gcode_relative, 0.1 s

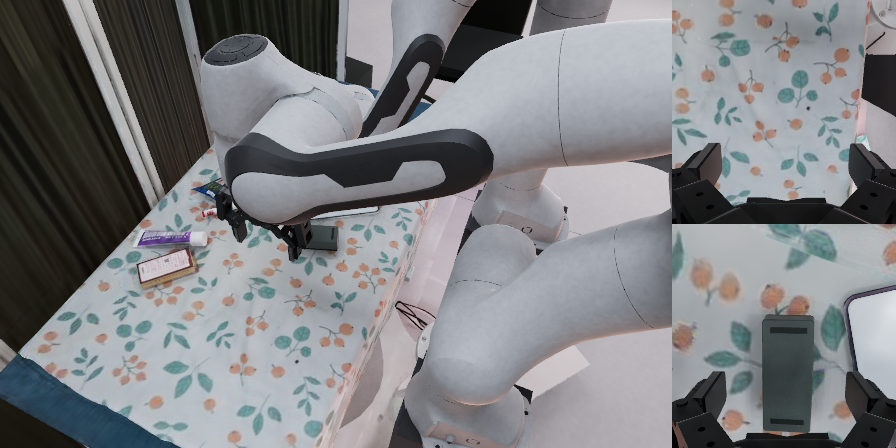R 391 18 100, 4 2 -100, 35 -94 0, 78. L 329 249 297, 0 1 -100, -100 0 0, 85. Camera 39 636 898, 27 -59 -76, -91 -41 0

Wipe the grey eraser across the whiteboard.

T1 G91 G1 X-0.3 Y-0.5 Z8.2 A-0.2 B0.9 C0.1 S85.0
